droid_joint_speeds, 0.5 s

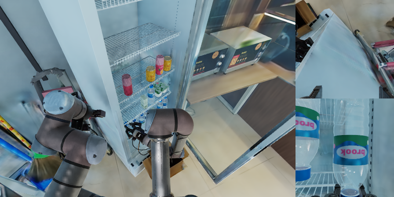R joints 91 -40 129 -269 -39 0, 496 137 792, 62 78 0, -78 62 0, 30. L joints 71 -126 111 -102 -81 -15, 373 268 1071, 48 1 -88, 2 100 2, 87. Camera -71 -9 1666, 68 -1 -73, -2 -100 -1

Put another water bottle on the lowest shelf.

[0.00, 0.15, -0.05, -0.10, 0.00, 0.00, 1.00, 0.00, 0.00, 0.00, 0.00, 0.00, 0.00, 0.00]
